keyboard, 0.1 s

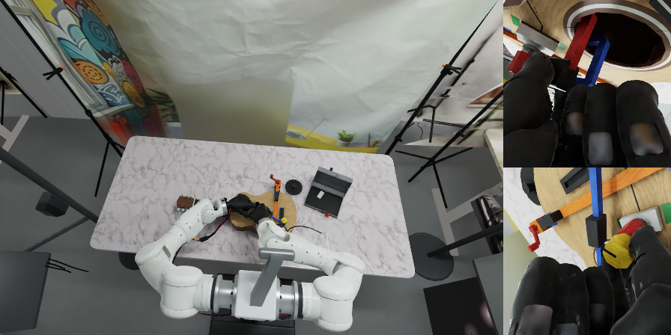R 60 1268 446, -1 100 0, 26 0 -96, 26, tips 19 -135 208, 30 -156 193, 12 -122 113, 25 -126 115, 25 -115 98. L 17 1294 481, 64 54 -55, 64 1 77, 15, tips -8 153 187, 1 165 190, -9 130 109, -4 126 98, 9 126 85. Camera 1416, 0 87 50, 100 0 0

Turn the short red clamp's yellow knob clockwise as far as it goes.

R> z25 thumb -2 1 0 index -1 -2 1 L> r1 x15
